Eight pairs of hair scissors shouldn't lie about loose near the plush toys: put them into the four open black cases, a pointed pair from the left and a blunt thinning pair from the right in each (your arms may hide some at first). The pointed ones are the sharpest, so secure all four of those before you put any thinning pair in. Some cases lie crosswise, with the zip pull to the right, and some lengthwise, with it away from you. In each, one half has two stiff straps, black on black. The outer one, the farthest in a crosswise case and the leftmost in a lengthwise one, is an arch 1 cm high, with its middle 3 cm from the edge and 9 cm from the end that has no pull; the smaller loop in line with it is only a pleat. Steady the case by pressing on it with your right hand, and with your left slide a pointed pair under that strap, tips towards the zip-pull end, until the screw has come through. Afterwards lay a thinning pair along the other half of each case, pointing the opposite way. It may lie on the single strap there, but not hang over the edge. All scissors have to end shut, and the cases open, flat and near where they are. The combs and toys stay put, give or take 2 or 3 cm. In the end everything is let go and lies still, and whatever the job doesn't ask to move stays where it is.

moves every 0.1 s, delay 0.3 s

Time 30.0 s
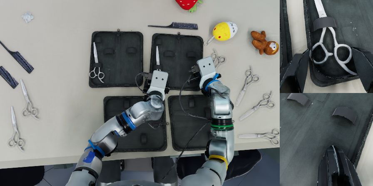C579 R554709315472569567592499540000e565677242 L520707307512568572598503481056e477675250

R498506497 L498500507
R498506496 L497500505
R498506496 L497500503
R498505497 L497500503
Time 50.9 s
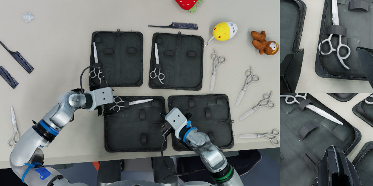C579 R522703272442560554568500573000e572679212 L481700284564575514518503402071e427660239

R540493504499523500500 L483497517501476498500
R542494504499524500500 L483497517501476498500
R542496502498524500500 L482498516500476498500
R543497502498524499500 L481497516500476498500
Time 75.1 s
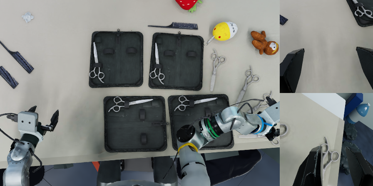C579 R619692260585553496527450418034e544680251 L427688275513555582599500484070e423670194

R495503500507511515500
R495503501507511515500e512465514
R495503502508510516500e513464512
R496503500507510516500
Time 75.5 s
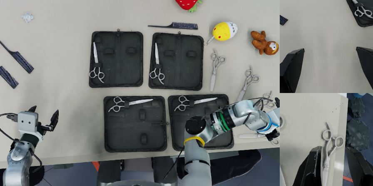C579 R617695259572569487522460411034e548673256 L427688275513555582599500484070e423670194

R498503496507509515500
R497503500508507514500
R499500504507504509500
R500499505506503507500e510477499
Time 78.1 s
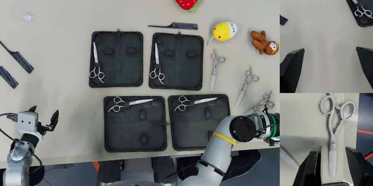C579 R612702255523597491506489401035e565647256 L427688275513555582599500484070e423670194

R501511499
R501511498
R500508499
R499508500
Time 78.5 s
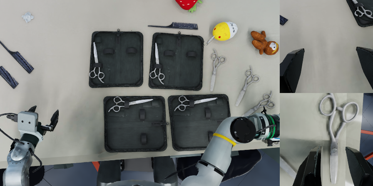C579 R613705255523597491505489401035e565649256 L427688275513555582599500484070e423670194

R498508500
R497509500
R497509500
R498507499
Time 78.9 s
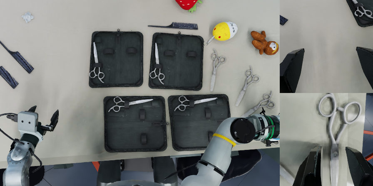C579 R613708255523597491504490401035e566650255 L427688275513555582599500484070e423670194

R499504498e501498500
R499503498500501500466e501497500
R499504498499501501466
R499503496498501501479
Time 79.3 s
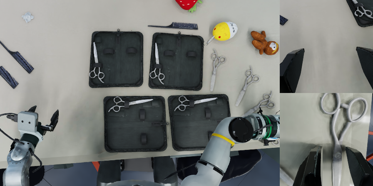C579 R613710255523597491505490401035e565651256 L427688275513555582599500484070e423670194

R498503500500500501490
R498503499500500501490
R498503499500500501490
R498503500
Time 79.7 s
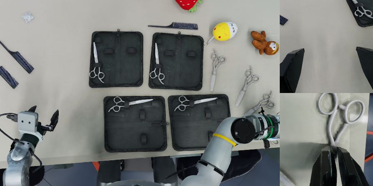C579 R613710255523597490504489401011e565650256 L427688275513555582599500484070e423670194

R498503499
R498503500
R498503500
R498503500
R498503499
R498503500
R498503500
R498493500
R498482499
R492472501
R488468498
R476476502
R469483504
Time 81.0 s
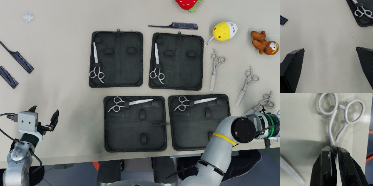C579 R612708257522597492505491401011e565649256 L427688275513555582599500484070e423670194

R465490504
R465491505499502499490
R465492505
R464493505499501498490
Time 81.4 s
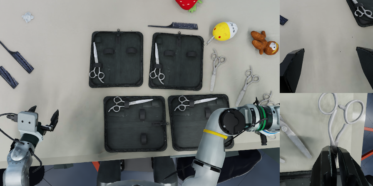C579 R603699259522597492506490401011e556644262 L427688275513555582599500484070e423670194

R463494503
R463495502500500498490
R463495498500500497490e457491500
R462496496500499496490e455490497
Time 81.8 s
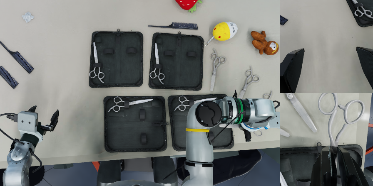C579 R590697262523597491507489401011e542644266 L427688275513555582599500484070e423670194

R463500489500498496490
R464503483499498496490
R466503480500497495490
R468503481500497495490
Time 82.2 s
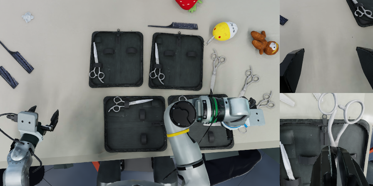C579 R576695263527596494510491401011e526642265 L427688275513555582599500484070e423670194

R479502484500499496490e472497485
R483506487500500497490e478498487
R486509490500499498490
R485512489499498498490
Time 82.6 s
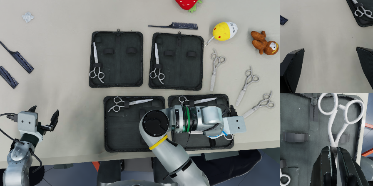C579 R564696257533594495514490402011e511645259 L427688275513555582599500484070e423670194

R488510491
R493507493
R496508495
R499509496
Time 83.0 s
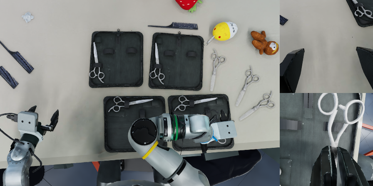C579 R559699254536593497517491402011e504645254 L427688275513555582599500484070e423670194

R499510496
R499510497
R499510498
R499510498
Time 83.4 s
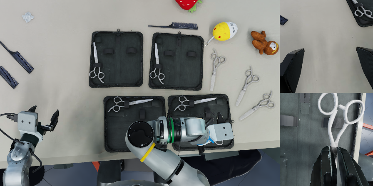C579 R558701253536593498516491402011e503648253 L427688275513555582599500484070e423670194

R499506498
R500503498
R500502497
R500502497
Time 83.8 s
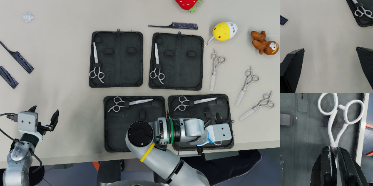C579 R558704253536593497516491402011e503650252 L427688275513555582599500484070e423670194

R500502497
R500502497
R500501498
hold
hold
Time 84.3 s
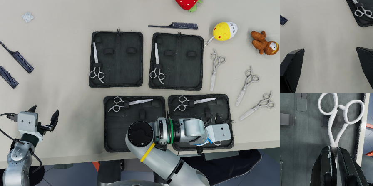C579 R558704253536593497516491402011e503651252 L427688275513555582599500484070e423670194

hold
R499502500500501498490
R498503501500501497490
R498504502500503496490
R499504501500504496490
R500503501501503498525
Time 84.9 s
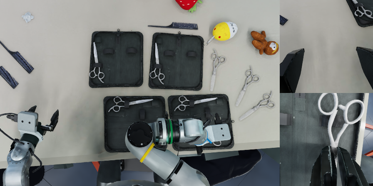C579 R557705252537593496516490402011e502651252 L427688275513555582599500484070e423670194

R500501500501502499525
R500500499500501500519
hold
hold
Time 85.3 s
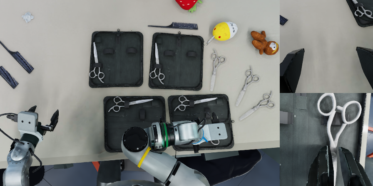C579 R557706253540591496514489402023e500653248 L427688275513555582599500484070e423670194

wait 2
R500490499
R500480500
R508473502500500498500
R515472505500499496500
